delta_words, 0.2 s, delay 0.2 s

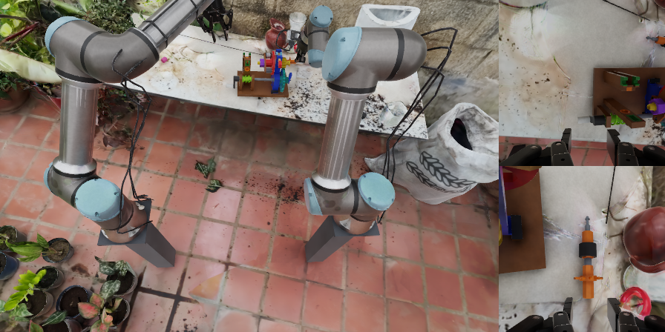R 238 858 1075, -8 89 45, 8 -45 89, 41. L -99 707 980, 18 97 -18, 98 -18 3, 43. Camera 944, 2 87 50, 100 -2 0

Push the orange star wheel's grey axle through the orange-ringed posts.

R left 6 down 47 away 25 tipaway 0 open 1 L right 0 tipaway 0 close 1
